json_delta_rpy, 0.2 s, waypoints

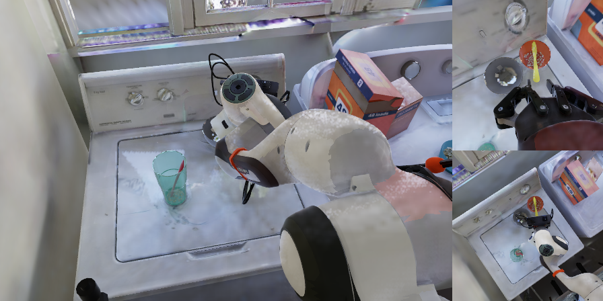R 729 7 99, 47 -24 -85, -46 -89 -1, 46. Camera 24 214 804, 67 -12 -73, -18 -98 0

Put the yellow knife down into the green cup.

{"arm": {"position": {"x": 0.0, "y": -3.1, "z": -2.2}, "rotation": {"roll": -0.5, "pitch": 0.0, "yaw": 0.7}, "grip": 0.53}}
